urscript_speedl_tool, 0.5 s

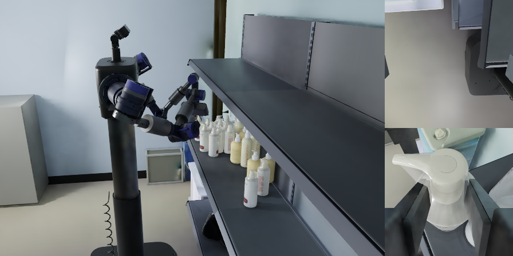R 43 705 2115, 21 70 68, 96 -1 -29, 25. L 14 773 2259, -1 100 -1, 10 -1 -99, 90. Camera 870, 0 34 94, 100 0 0

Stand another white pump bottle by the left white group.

speedl(in_tool([-0.018, 0.000, 0.016, 0.00, 0.00, 0.00]), a=5) # right
rq_move(255) # right
speedl(in_tool([0.000, 0.000, 0.000, 0.00, 0.00, 0.00]), a=5) # left
rq_move(1) # left
